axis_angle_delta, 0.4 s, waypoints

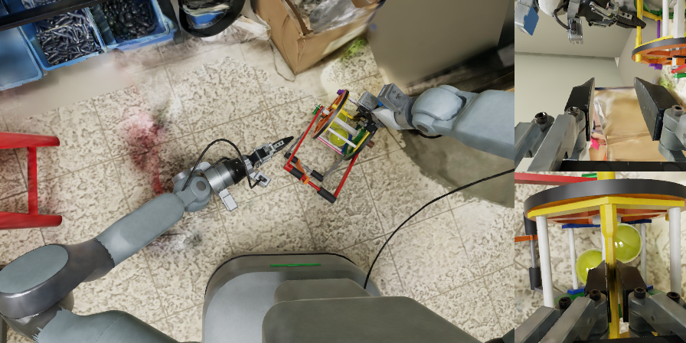R 495 -179 248, 15 20 -97, 83 -55 2, 8. L 412 45 335, 48 -87 -8, -12 3 -99, 34. Camera 293 200 1105, 5 -9 -100, -1 -100 9

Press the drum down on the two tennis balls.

right position: -5.1 2.1 4.3; rotation: 0.07 0.00 1.00 10.3; gripper: 0.0
left position: 0.0 0.0 0.0; gripper: 3.4
